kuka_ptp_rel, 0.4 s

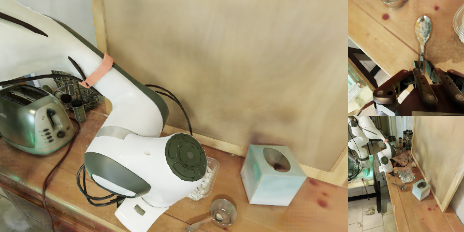R joints -49 16 -10 -125 26 122 64, 316 -368 20, 16 42 -89, 67 -71 -21, 20. Camera 78 -567 528, 75 34 -57, 44 -90 4

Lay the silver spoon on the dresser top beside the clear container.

PTP_REL {A1 -1.10, A2 -2.60, A3 -0.89, A4 5.13, A5 -3.30, A6 -5.97, A7 2.24}
GRIP(19.8)
